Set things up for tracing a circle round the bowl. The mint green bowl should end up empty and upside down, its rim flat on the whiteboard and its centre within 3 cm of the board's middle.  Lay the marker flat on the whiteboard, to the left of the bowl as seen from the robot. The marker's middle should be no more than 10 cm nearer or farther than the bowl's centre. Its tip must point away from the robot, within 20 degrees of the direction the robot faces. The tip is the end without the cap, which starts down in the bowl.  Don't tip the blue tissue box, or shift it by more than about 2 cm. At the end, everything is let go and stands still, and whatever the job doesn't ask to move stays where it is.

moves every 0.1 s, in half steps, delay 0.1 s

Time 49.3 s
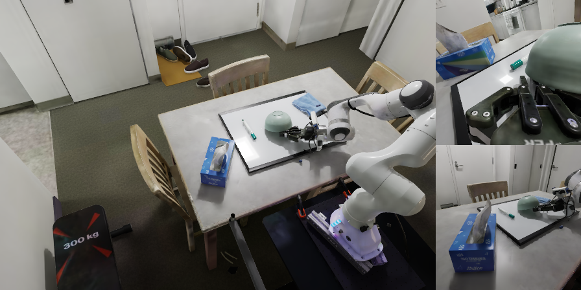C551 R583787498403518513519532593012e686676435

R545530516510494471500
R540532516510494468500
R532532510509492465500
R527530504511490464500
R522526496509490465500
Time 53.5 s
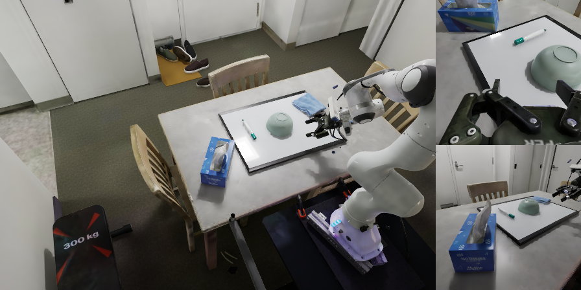C551 R608769489418556510515504599088e662637410

hold
hold
hold
hold
hold
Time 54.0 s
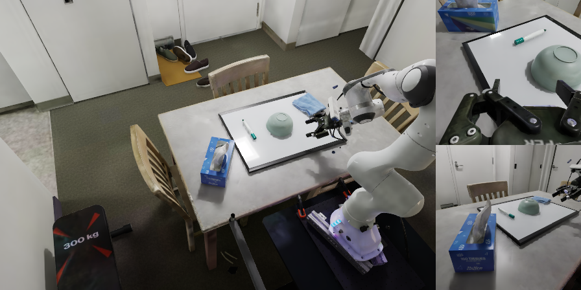C551 R608769489418556510515504599088e662637410

hold
hold
hold
hold
hold
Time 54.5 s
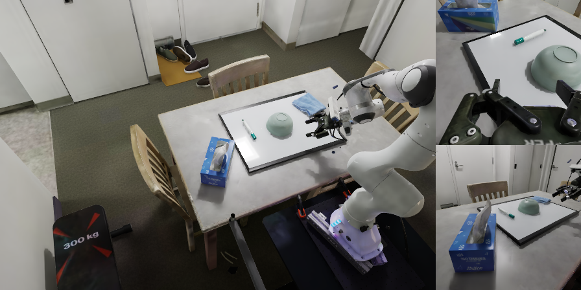C551 R608769489418556510515504599088e662637410

done
